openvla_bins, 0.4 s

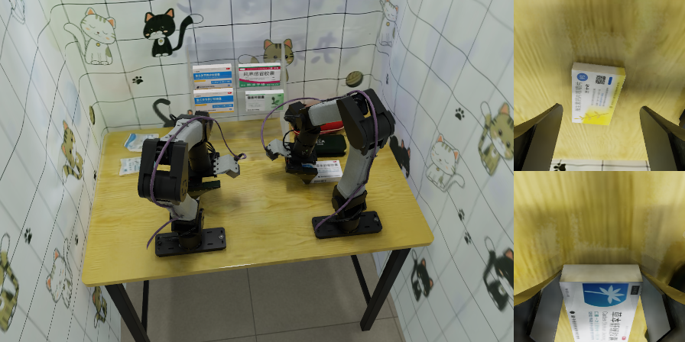R 154 3 1413, -21 66 72, -8 -74 66, 74. L -187 47 1304, 8 66 75, 7 75 -66, 78. Camera 1069, 0 -67 -74

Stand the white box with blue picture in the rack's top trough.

128 127 128 128 128 128 197 132 130 134 129 135 136 227
